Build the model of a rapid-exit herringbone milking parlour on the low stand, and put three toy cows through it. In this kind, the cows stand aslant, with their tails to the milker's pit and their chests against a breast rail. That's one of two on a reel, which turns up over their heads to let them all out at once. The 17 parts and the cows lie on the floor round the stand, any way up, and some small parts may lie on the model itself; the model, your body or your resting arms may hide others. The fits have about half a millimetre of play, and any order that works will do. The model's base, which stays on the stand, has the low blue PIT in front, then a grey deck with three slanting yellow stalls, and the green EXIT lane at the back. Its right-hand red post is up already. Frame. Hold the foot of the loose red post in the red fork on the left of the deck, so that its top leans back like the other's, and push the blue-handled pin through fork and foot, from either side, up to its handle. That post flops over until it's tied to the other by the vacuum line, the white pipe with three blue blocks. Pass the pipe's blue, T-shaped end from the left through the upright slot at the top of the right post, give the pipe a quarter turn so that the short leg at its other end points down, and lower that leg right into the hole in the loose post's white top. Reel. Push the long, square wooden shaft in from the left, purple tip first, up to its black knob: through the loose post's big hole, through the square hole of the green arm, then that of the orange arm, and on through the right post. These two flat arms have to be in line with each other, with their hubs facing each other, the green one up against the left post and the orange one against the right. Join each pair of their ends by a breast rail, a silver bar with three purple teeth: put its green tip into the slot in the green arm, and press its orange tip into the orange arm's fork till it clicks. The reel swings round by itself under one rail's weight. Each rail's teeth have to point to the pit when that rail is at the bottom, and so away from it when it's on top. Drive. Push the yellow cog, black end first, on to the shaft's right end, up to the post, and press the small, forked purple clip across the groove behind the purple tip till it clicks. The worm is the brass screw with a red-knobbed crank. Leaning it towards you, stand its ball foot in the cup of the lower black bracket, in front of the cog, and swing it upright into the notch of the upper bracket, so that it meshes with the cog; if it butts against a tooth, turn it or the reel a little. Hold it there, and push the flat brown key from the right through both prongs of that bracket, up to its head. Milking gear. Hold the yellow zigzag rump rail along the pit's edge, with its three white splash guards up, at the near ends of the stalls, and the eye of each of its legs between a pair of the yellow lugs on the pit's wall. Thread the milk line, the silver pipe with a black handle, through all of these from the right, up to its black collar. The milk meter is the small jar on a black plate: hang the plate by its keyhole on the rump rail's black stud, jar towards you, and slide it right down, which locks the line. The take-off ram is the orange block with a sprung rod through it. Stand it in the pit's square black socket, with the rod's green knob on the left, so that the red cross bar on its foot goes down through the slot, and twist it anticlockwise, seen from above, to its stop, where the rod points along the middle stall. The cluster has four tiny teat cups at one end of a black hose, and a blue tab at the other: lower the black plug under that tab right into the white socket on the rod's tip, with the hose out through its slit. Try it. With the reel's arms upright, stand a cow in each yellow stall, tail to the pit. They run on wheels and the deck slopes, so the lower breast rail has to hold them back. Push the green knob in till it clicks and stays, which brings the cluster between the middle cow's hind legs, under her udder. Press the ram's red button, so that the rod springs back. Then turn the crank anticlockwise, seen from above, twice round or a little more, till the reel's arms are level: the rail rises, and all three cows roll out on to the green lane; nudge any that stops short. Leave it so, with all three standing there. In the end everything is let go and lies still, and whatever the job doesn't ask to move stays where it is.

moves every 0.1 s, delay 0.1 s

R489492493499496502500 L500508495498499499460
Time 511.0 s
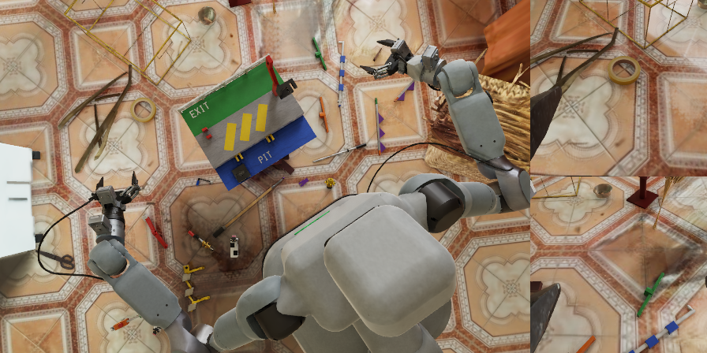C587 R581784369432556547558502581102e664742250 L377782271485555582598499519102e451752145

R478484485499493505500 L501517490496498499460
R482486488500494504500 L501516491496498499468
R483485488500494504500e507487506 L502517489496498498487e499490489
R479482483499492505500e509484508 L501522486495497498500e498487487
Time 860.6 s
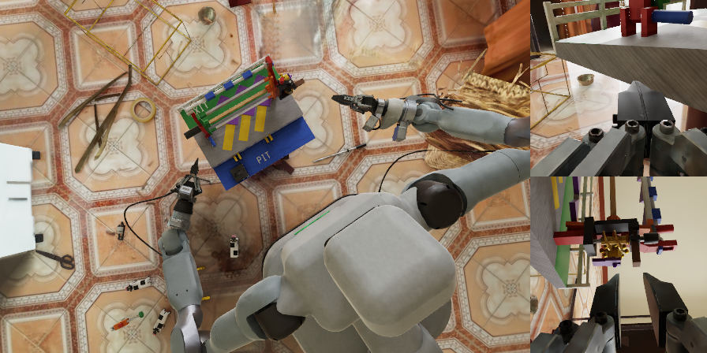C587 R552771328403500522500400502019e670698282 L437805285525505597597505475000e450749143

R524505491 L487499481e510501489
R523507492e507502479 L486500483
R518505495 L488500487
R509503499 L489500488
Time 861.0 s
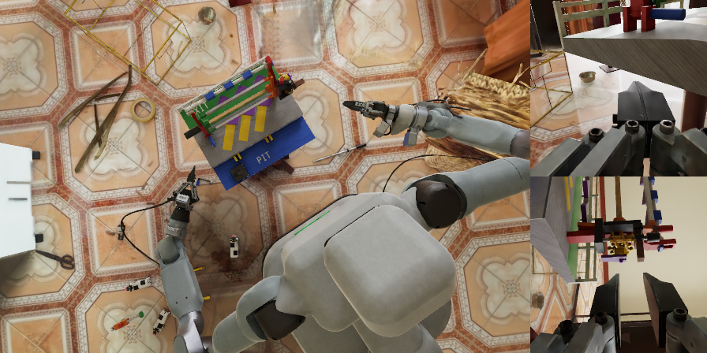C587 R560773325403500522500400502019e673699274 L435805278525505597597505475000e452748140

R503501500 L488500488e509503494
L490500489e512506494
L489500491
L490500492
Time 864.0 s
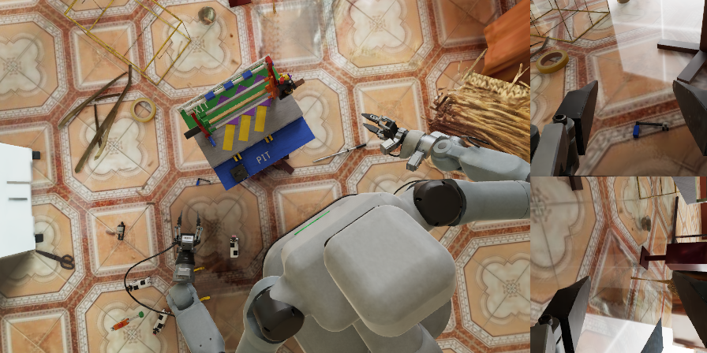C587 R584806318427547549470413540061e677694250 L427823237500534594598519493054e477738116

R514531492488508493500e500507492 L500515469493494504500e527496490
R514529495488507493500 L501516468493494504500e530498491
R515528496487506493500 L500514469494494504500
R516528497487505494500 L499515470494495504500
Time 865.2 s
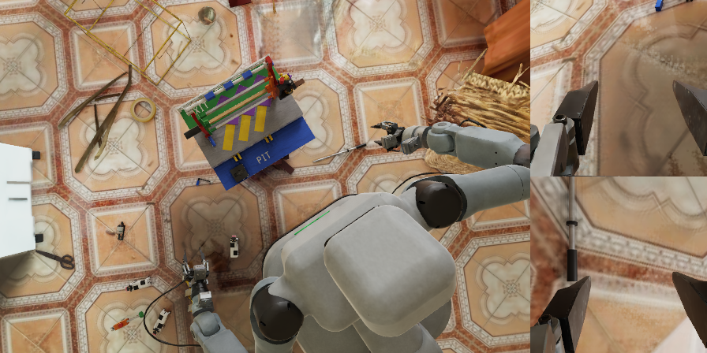C587 R604842311452586518469464588061e675700268 L425842199471557577593537508054e500732109

R515534495484501498500 L500517467493494504500
R515534495484501498500 L500518467493494503500
R515533497485502498500 L500517467493494504500
R510529498487502499500 L500517467493494504500
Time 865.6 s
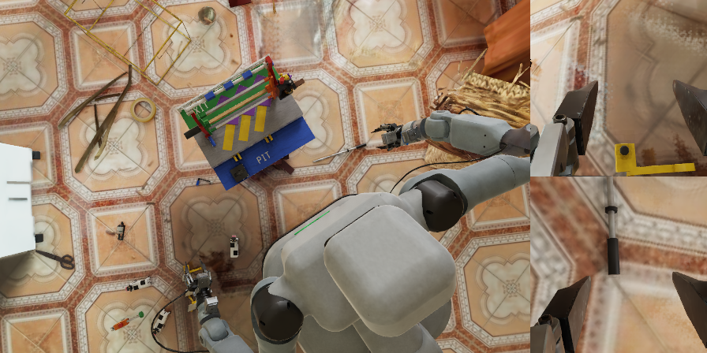C587 R609856307454589497470488595061e671710277 L424849186461562568589544511054e506732108

R508526500488502500500 L501518467493494503500
R505515503494502500500 L501517467493494503500
R504505505 L501518468493494503500
L502518468493494504500
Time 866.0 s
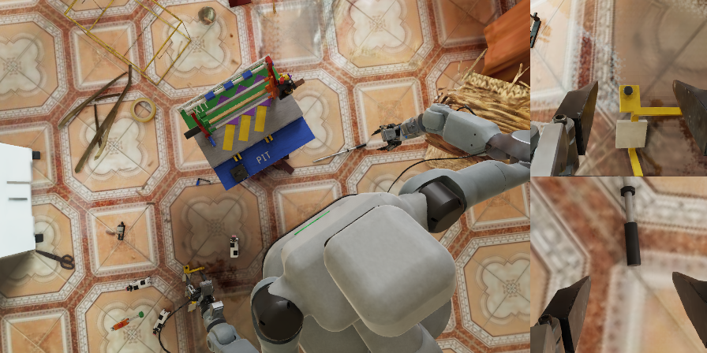C587 R611864306454587486472500596061e669723273 L423855173452566558585551514054e511732109

L501517470493495504500
L503512481496497501500
L501509485497497501500
L501509484496496502500
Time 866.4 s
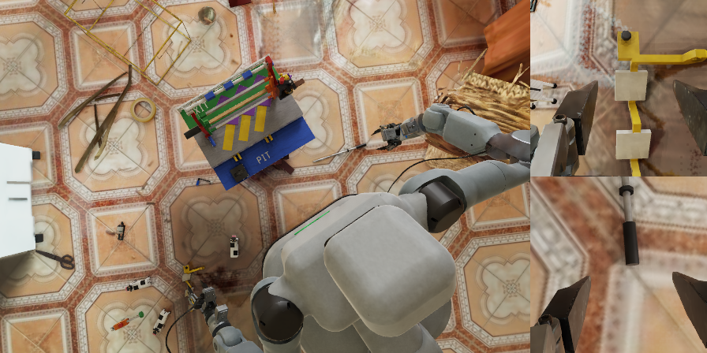C587 R611864306454588487472500596061e669723273 L423860162445568549582556514054e514734110

L502510483496496502500
L502509488498498501500
L502507490498498501500
L502506491
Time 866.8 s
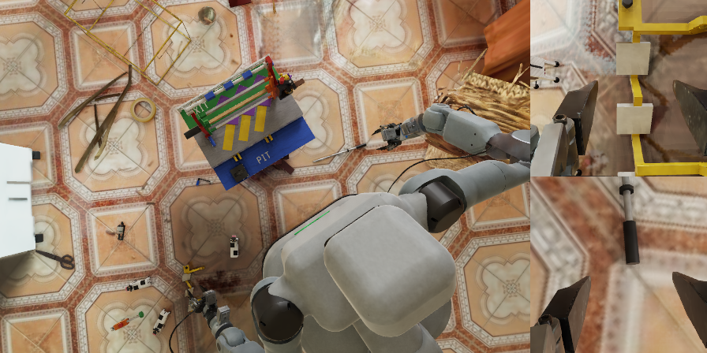C587 R612864306454588486472500596061e669722273 L422863156441568544579559515054e516736111

L503506493499499500500
L502505493498499501500
L502505494
L503505494499498500500
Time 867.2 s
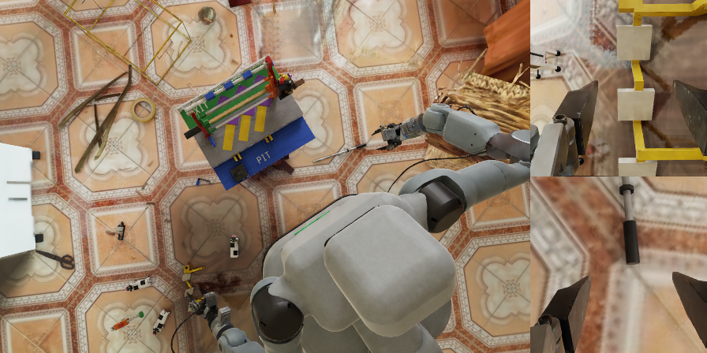C587 R612864306454588486472500596061e669722273 L422865153440568542578560514054e516736112

L502504495
L503503498
L502501500
L502501501
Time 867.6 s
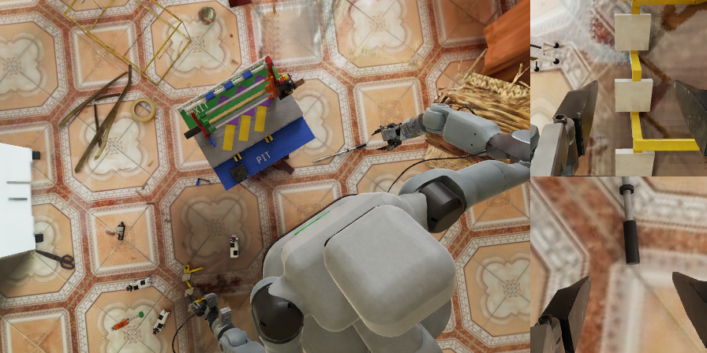C587 R612864306454588486472500596061e669722273 L422866152439568540578561515054e517737112

L502501501
L502501501
L502501501
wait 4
L493509505499500501487
L487516509499500501487
L485516510500500501490
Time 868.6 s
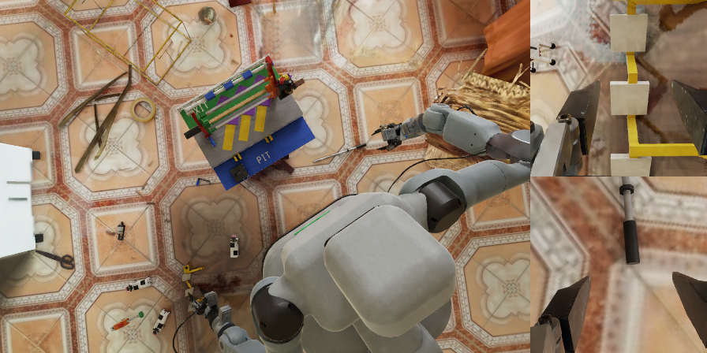C587 R612864306454588486472500596061e669722273 L421868153439568540578561515048e516739113

L489510503
L492508502
L492508503
L491507504
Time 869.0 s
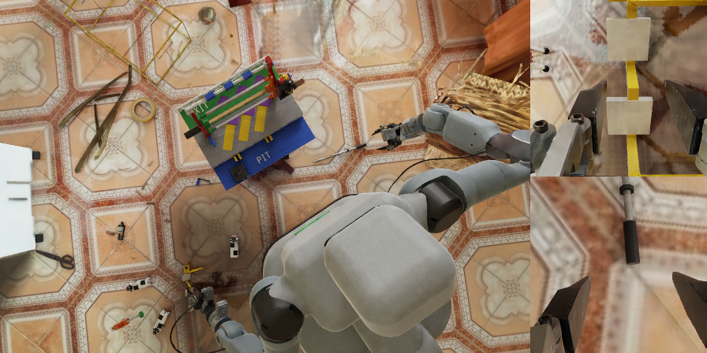C587 R612864306454588486472500596061e669722273 L417873156438568540577562515042e513744116

L493506502
L494505501
L496503500
L495503500
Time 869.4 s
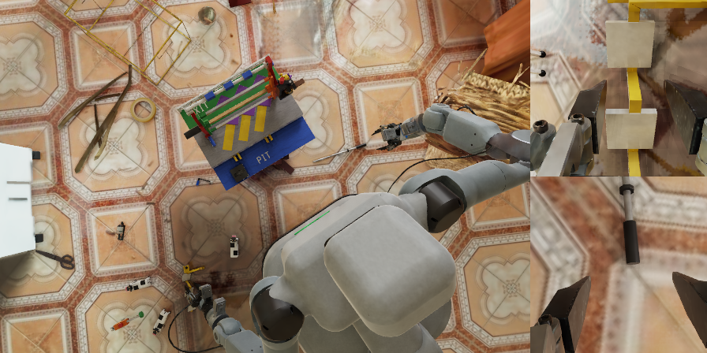C587 R612864306454588486472500596061e669722273 L415875157438568540577562515042e511747118

L495504501
L494505503
L496503501
L498501499
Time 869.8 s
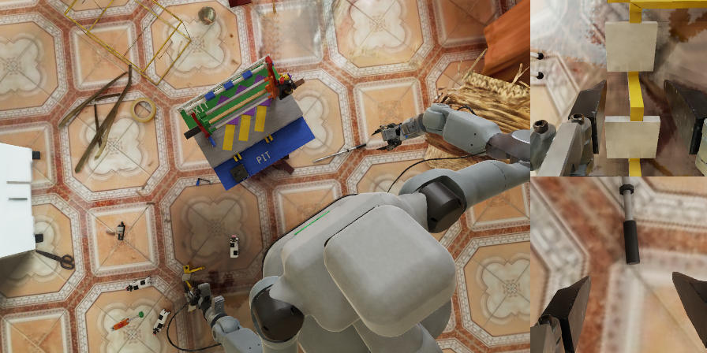C587 R612864306454588486472500596061e669722273 L414876158438568540577562515042e510749119

L499500498
hold
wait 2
L500500499500500500460
L500500500500500500460
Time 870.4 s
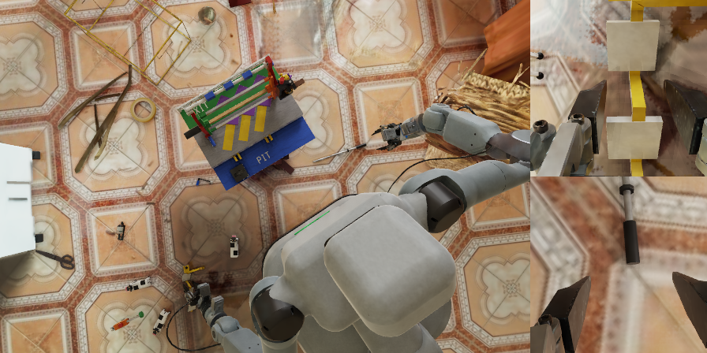C587 R612864306454588486472500596061e669722273 L413877158438568540577562515036e509749119

L500500500500499500471
L500500500500499500490
L500500500500500500493
L500500500500500500493
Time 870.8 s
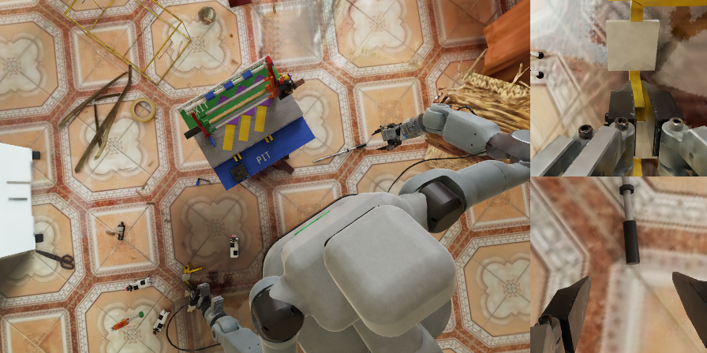C587 R612864306454588486472500596061e669723273 L413877158438568539577562515008e509749119

L500500500500500500493
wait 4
R495509500500499500486
R491517500500498500486
R488520499499498501490
R490518500
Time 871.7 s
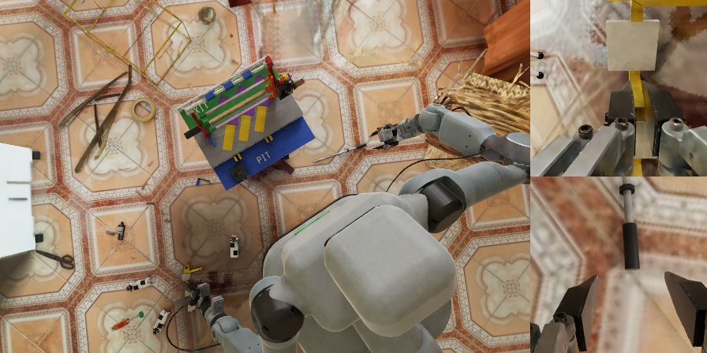C587 R609868306454588485470500595049e667728272 L413877158438568539577562515008e509749119

R494511501
R495510499
R495511498
R494511497
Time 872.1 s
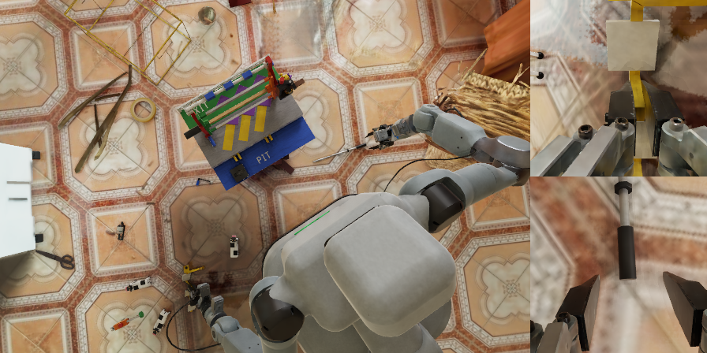C587 R606873306454587485469500595048e665734271 L413877158438568539577562515008e509749119

R497509498
R497507498
R498504498
R498505498
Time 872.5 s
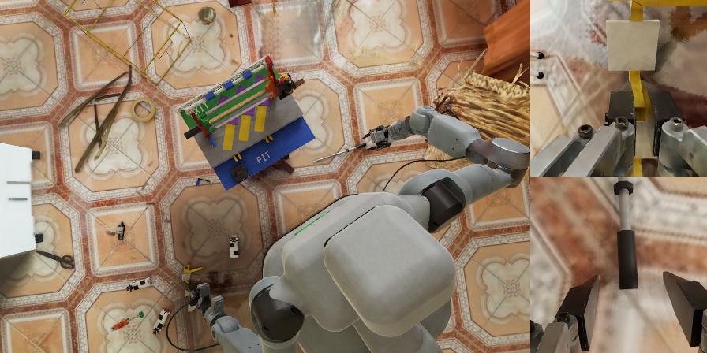C587 R605876306454587485470500595048e663738270 L413877158438568539577562515008e509749119

R498507498
R497507497
R498504498
R499502498
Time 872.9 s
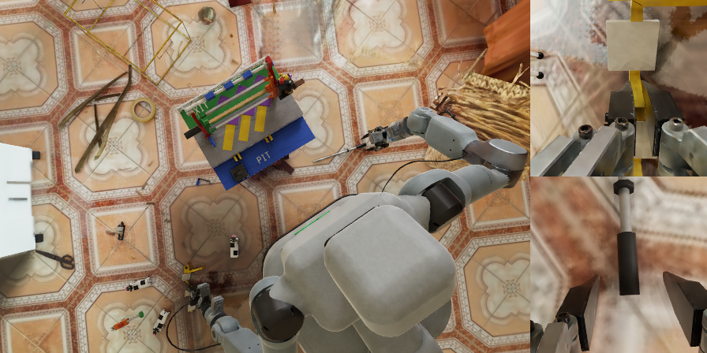C587 R604878306454587485470500595048e662740270 L413877158438568539577562515008e509749119

R500501498
hold
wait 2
R500501499500499500460
R500500499500499500460
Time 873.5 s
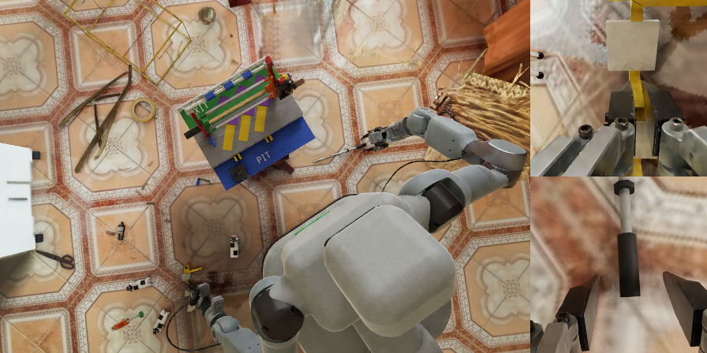C587 R604878305454587485469500595043e662740270 L413877158438568539577562515008e509749119

R499500500500500500463
R500500500500500500482
R500499500500500500487
R500499500500500500487
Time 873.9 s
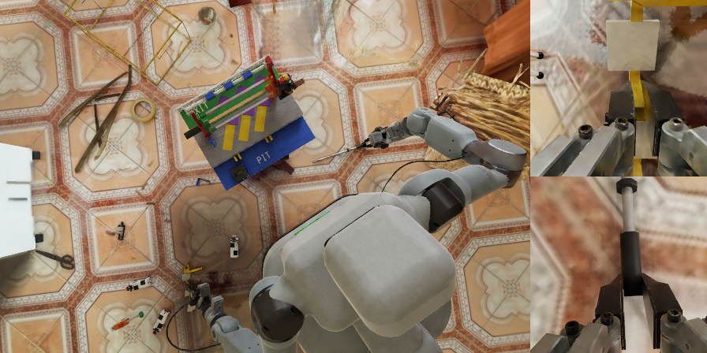C587 R604879305454587485469500595014e662740270 L413877158438568539577562515008e509749119

R500500500500500500487
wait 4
L500485500
L501470500
L500470502
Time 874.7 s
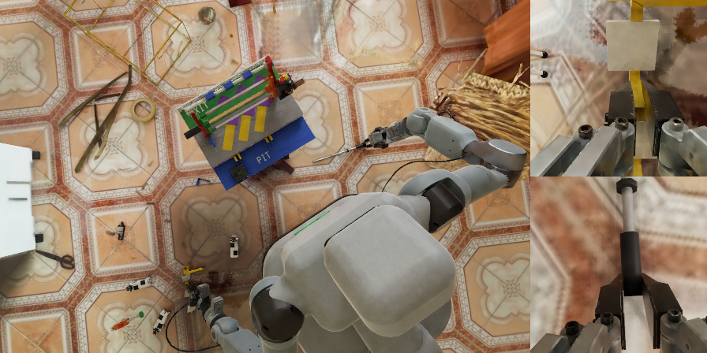C587 R604879305454587485469501595014e662740270 L413873157438568539577561515008e510747117

L503474514501502502493
L506475524502504503493
L508475528502504502493
L508476529502504502493
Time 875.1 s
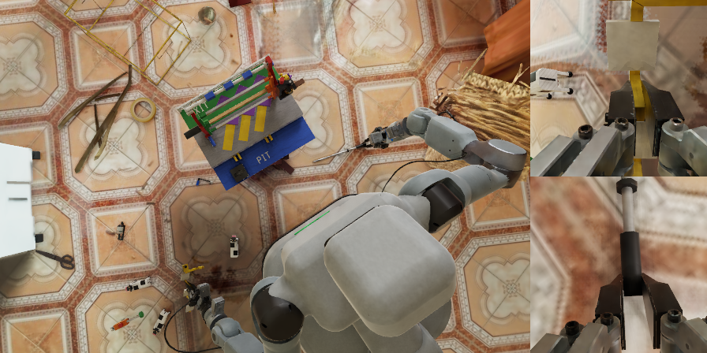C587 R604879305454587485469501595014e662740270 L415863163438567541576563513008e514740113

L509477532503505503493
L510478531503505503493
L508487520502503502493
L507486521501503502493
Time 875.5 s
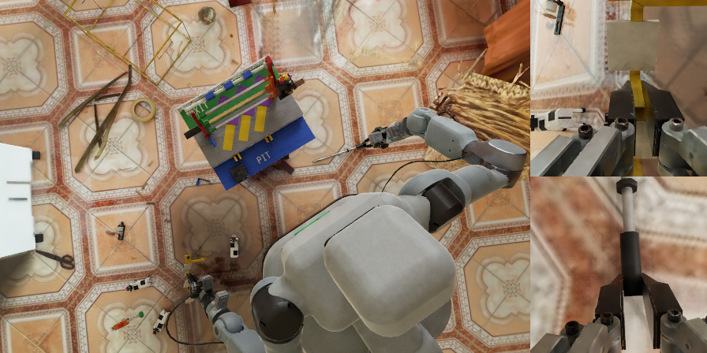C587 R604879305454587485469500595014e662740270 L418854174438563547575566510008e517736112

L510482526501504502493
L511478533503505503493
L508486521502503502493
L508486520502503501493
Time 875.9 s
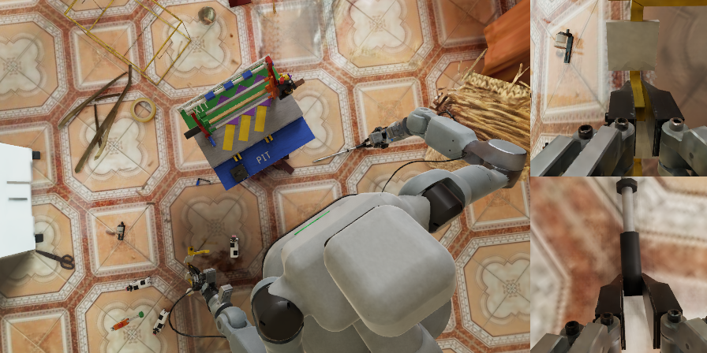C587 R604879305454587485469500595014e662740270 L421848183439560551573568507008e518734111

L510482525502504502493
L512478531503505503493
L509486521502503502493e497494497
L508486520502503502493e495494496
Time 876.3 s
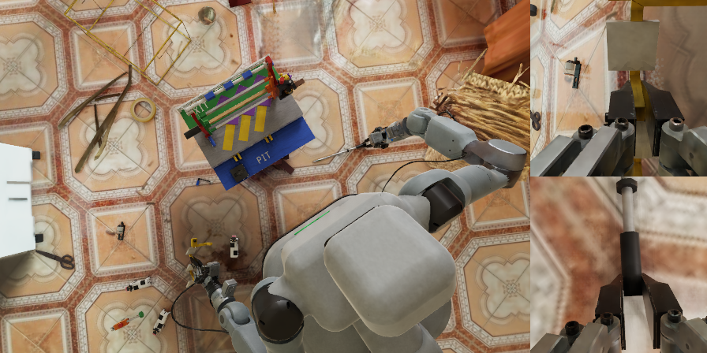C587 R604879305454587485469500595014e662740270 L424841193440557556571570505008e519732110

L511482526502505502493
L513478531503506503493
L508485521502504502493
L509485519502504502493
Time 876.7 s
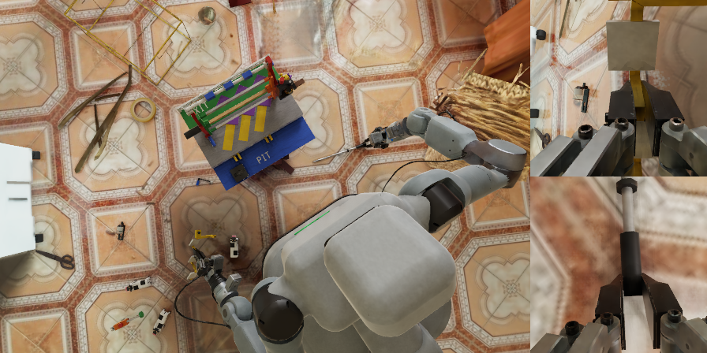C587 R604879305454587485469500595014e662740270 L428835202441553561569572503008e519730109

L512481525502505503493
L514478530503506504493
L509485520503504502493
L511486518503504502493
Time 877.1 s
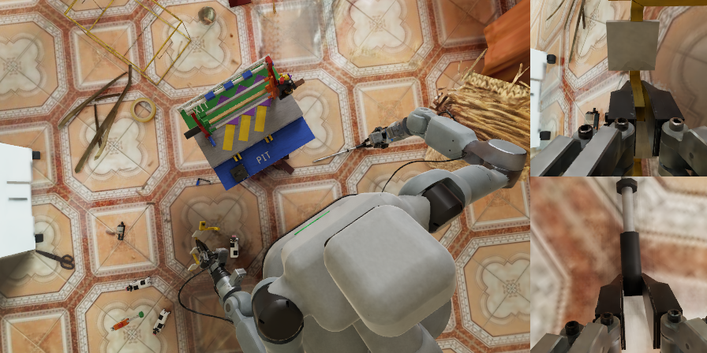C587 R604879305454587485469500595014e662740270 L432828211443549566566575500008e519729109

L515481523503506504493
L517477529504507504493
L511485519502504502493
L512484518503505503493
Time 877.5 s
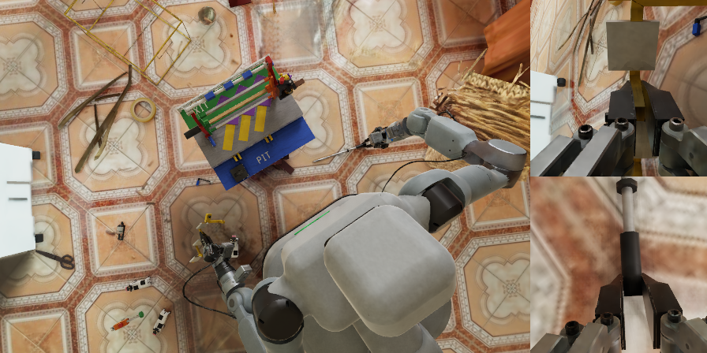C587 R604879305454587485469500595014e662740270 L437821219446544571562578498008e519728109

L517481522503507505493
L520479526504507505493
L513485517503504502493
L512485518502504502493e493498498
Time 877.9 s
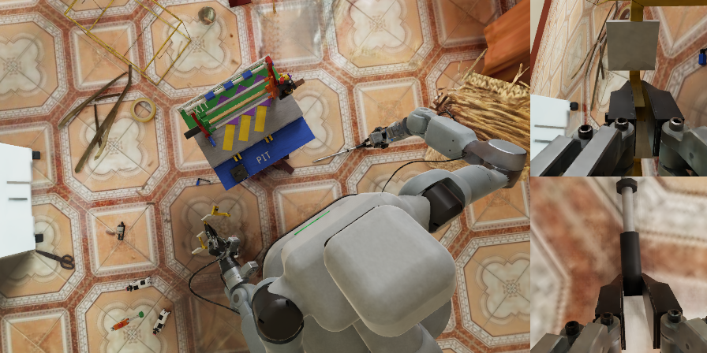C587 R604879305454587485469500595014e662740270 L443814227449538577557582497008e519728108

L515481524503506504493e492499498
L518477528504507505493
L512485518503504503493
R499481500 L514480526503505503493
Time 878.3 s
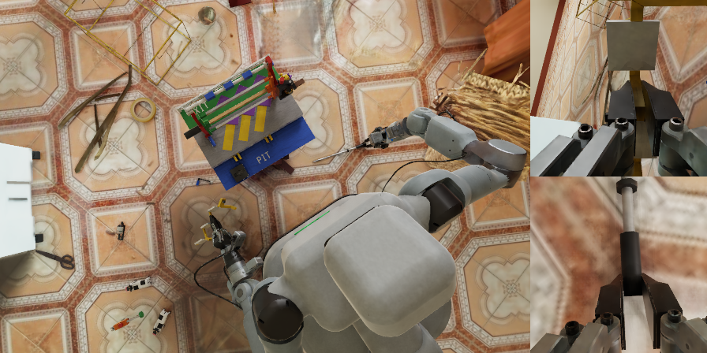C587 R604879305454587485469500595014e662739270 L448808235453533582552585495008e517728108

R499463499 L521472537504508506493
R486453494501501506490 L524464546506509507493
R472453484500502512490 L523466545505508506493
R472462479500502512490e511468504 L518472536504507505493
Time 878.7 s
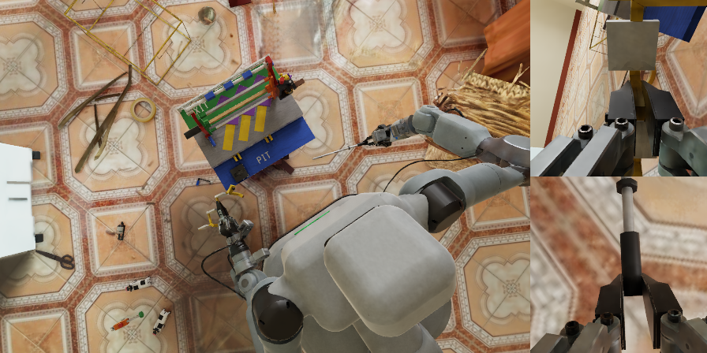C587 R600864305449585487472498596014e668728271 L456797249459526588544590494008e515732109

R476470484500502510490e507474506 L514478528504505504493
R477473484500502509490 L512483524503504503493
R484482489500501506490 L509488517502503501493
R483481489500501507490 L508489514502503502493
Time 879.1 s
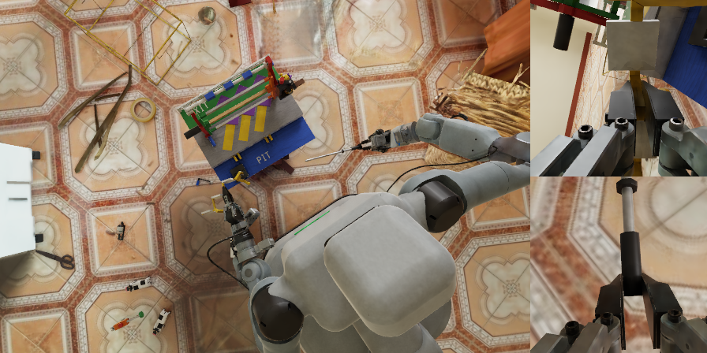C587 R591852299437577489476494597014e671718272 L462790260464520591539592495008e513737112

R479476489500503509490 L509490516502504503493
R476474485500503509490 L510489519502504503493
R483482490500501506490 L507492514502503502493
R481482490499501507490 L508492514502503502493e489508504
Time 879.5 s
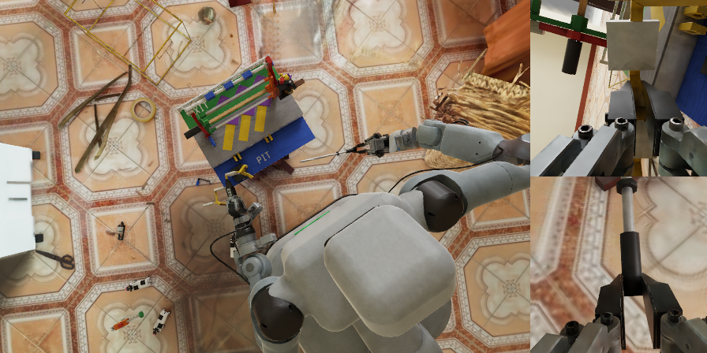C587 R583844295428569492480491598014e672715271 L465786266467517593535594495008e511741114

R477478491500503509490 L510492517502504504493
R473475487500503510490 L511491520502505504493
R482483490499502506490 L507495513501503502493
R481482493499502506490 L507495513501503503493
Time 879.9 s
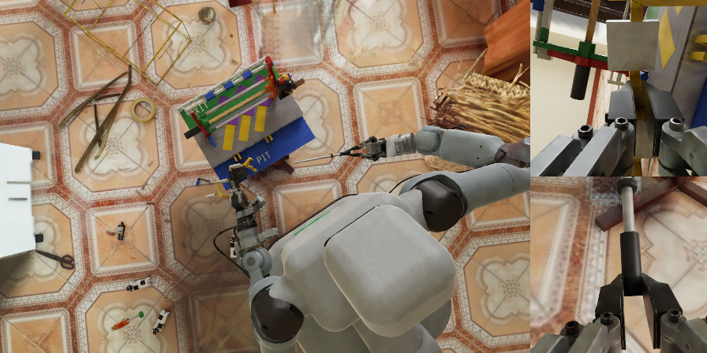C587 R575836291421561494484489598014e673713269 L468783273471514595530595495008e508745116

R476477494500503508490 L510495517501504504493
R472473491500503510490 L511494520502505504493
R481482493500502507490 L507496513502504503493
R481481497500503506490 L508497513502504503493
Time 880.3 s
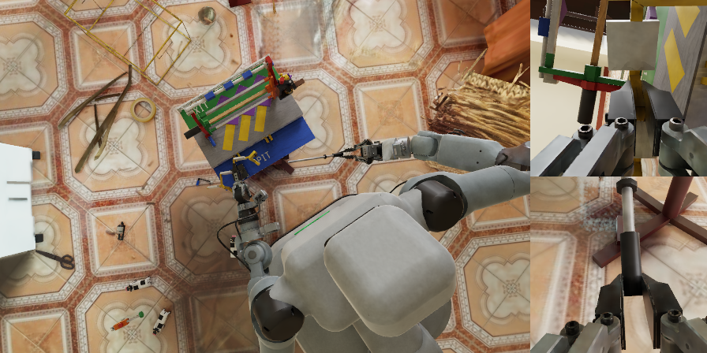C587 R566828289415552497489488599014e673713266 L471781279475511596525597496008e505750119

R477476498500504508490 L510497517501505504493
R473471497500504509490 L512497520502505505493
R482481498500503506490 L508497514502504503493
R480481499500502506490e500509486 L508499514501504503493
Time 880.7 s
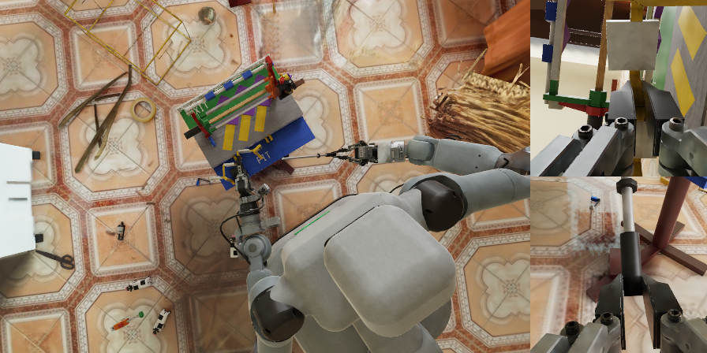C587 R557819288410544502496486599014e674715263 L474780285481507598519598496008e502755123

R474478500500503508490e500514482 L510499517501505505493
R469474502501504510490 L512499520502506505493
R479482500501503506490 L509500513501504503493
R479484499500503506490 L508500513501504504493
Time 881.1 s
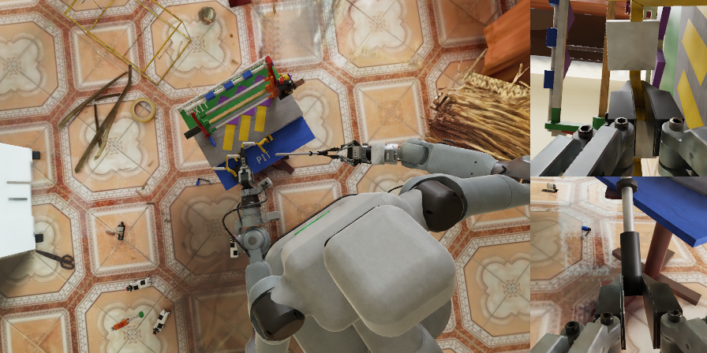C587 R548811289406534506501486599014e673720257 L478780292486505599513599497008e499759128

R472481499500503508490 L511501517502506505493e484511514
R467479499500503509490 L512501520502507506493e482513517
R479486500500502506490 L508501513501504504493
R479486499500502506490 L508502514501504504493
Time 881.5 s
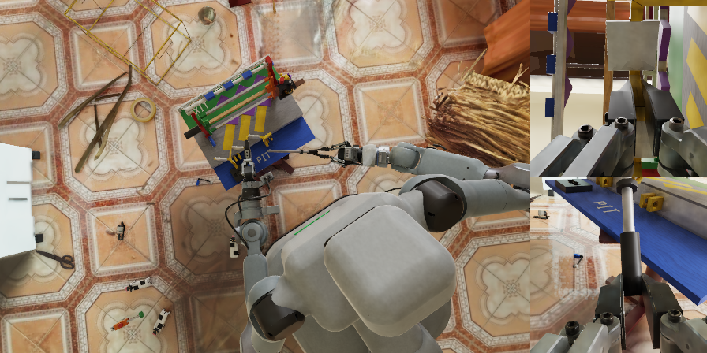C587 R538805289404525510507486599014e672727253 L482780298493502600505600498008e495763133

R474484500500503507490 L511503518501506505493
R480488499500502505490 L508501514501504503493
R483490499500502504490e493515488 L503500505
R482490499500502504490e492517487 L502501501
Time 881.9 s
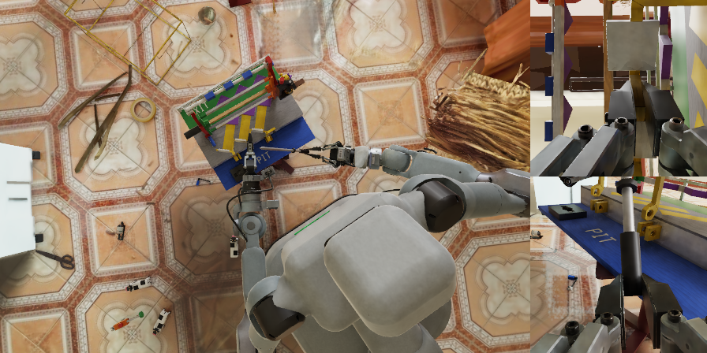C587 R530800289403518514511486598014e669733249 L484781303498501600500600499008e492766137

R482489498500502505490
R486491499500501504490
R489493499500501503490 L502498500
R490494500500501503490 L502498500
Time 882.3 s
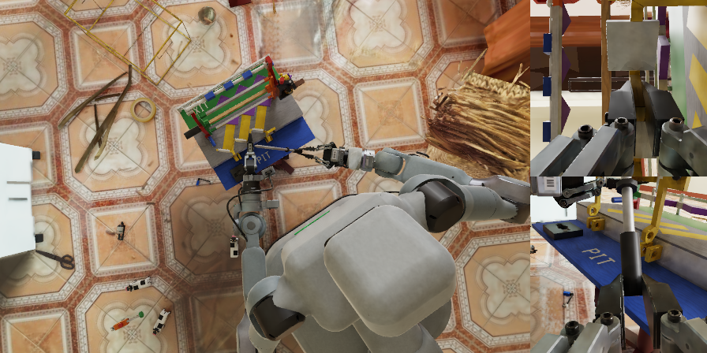C587 R524797289402513516514486598014e666739245 L484781303498501600500600499008e492767138

R491495499 L502499500
R493496499500501502490
R493496499
R492496499500500502490
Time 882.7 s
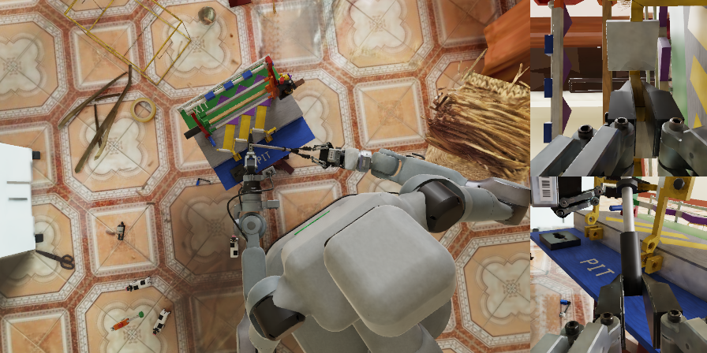C587 R521795289402510517516487598014e665741244 L485781303499501600500600499008e492767138

R493495500
R497498499
R499499498e498502495
R499499498e498502495
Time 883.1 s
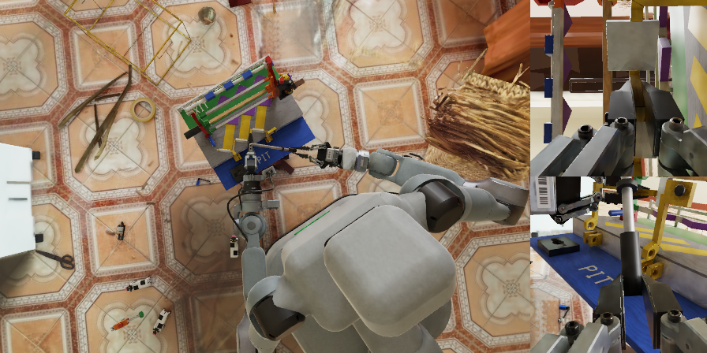C587 R519794289402509517516487598014e664743243 L485781303499501600500600499008e492767138

hold
hold
hold
L500501502501501500493
L500503503
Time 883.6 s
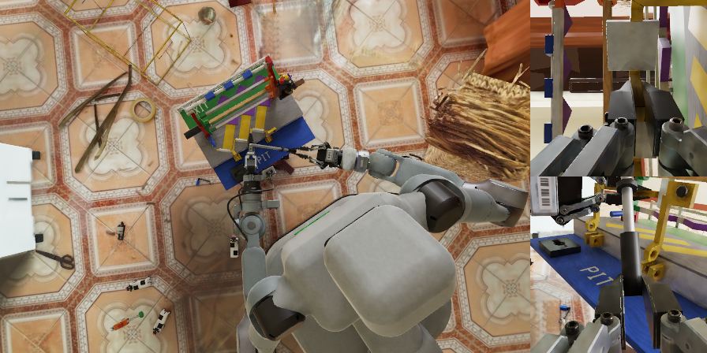C587 R519794289402508517516487598014e663743242 L485781303499500600500600500008e492767138

L499503502
hold
hold
hold
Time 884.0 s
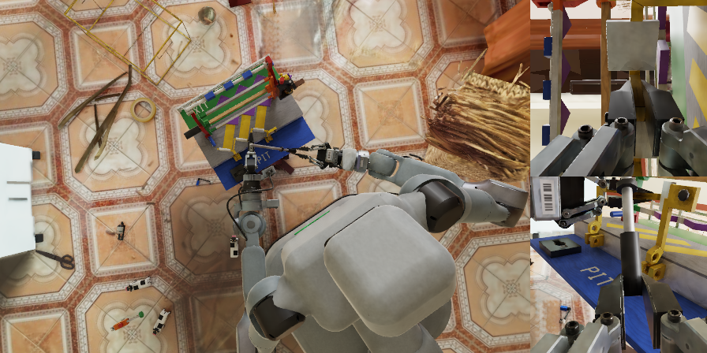C587 R519794289402508517516487598014e663743242 L485782304499500600500600500008e492767138

hold
L499499501
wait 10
L499501500
L499502499
L499504499
L500506499
L500507500
L501506500
L501505500
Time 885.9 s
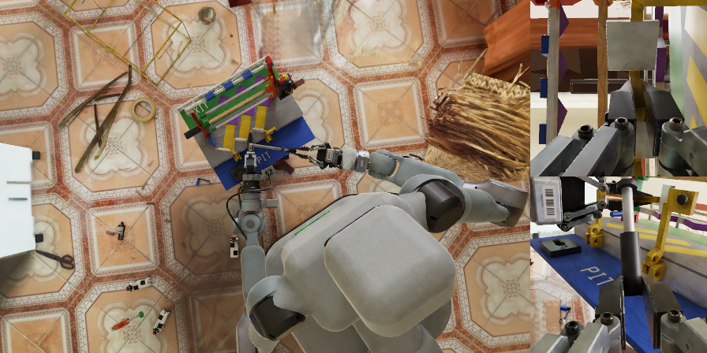C587 R519794289402508517516487598014e663743242 L484783304499499600500600501008e492767139

L501504500
L500503500
L500503499
L500503499
L500503499
L500503500
L500503500
L500503499
L500503499
L500503500
L500503500
L500502499
L500500499
L500497499
L500495499
